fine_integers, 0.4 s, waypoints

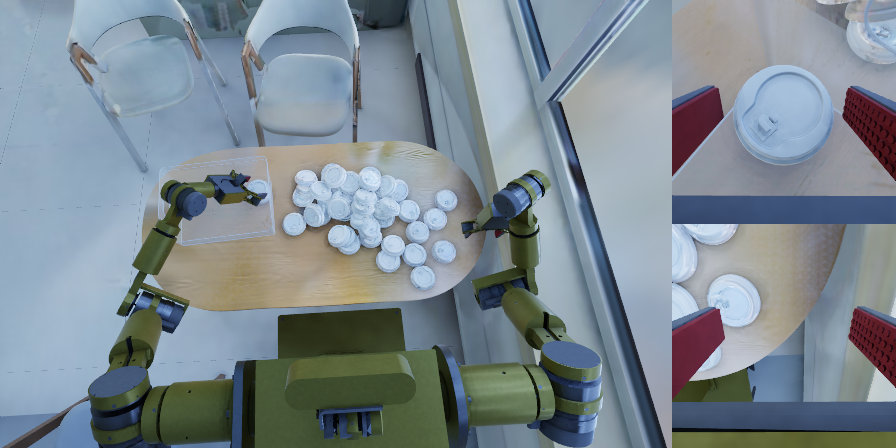R 405 -440 140, -2 -1 -100, -4 -100 1, 83. L 643 263 60, 39 -46 -80, -76 -65 1, 81. Camera 80 12 1234, 33 -1 -94, -5 -100 -1
40487,-43983,13975,31328,-659,-265,8300,64309,26315,6005,24917,-11452,8310,8106

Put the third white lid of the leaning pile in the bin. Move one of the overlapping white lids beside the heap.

41661,-36812,12400,30851,-6540,-2447,8300,56221,28243,10308,25119,-11729,7917,8286
